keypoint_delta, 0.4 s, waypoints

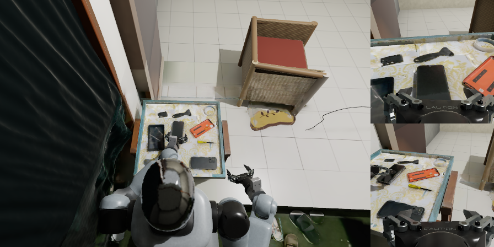R 281 1162 381, -22 58 78, 97 2 25, 101. L -43 1283 653, 14 58 81, 99 0 -17, 100. Camera 1332, 0 87 49, 100 0 0

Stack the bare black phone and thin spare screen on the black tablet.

L501502508492499510481499494
